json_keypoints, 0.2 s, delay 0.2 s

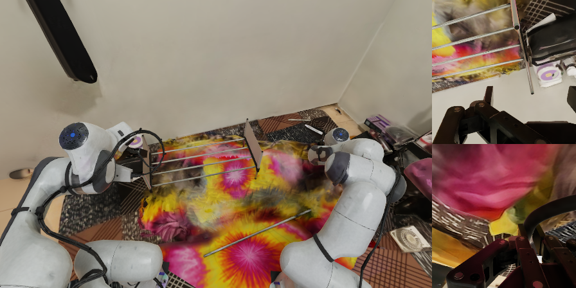R 744 -594 40, 48 -22 -85, 42 91 1, 14. L 353 364 391, 48 1 -88, 0 100 1, 88. Camera -117 6 1064, 63 4 -77, 7 -100 0
{"right": {"points": [686.7, -567.8, 141.9, 736.6, -609.2, 39.5, 751.1, -578.2, 39.8]}, "left": {"points": [294.6, 362.8, 495.7, 352.4, 417.5, 391.0, 352.7, 309.6, 390.3]}}

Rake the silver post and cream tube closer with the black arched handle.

{"right": {"points": [642.6, -483.9, 152.9, 692.9, -520.6, 49.8, 702.1, -502.3, 49.8]}}
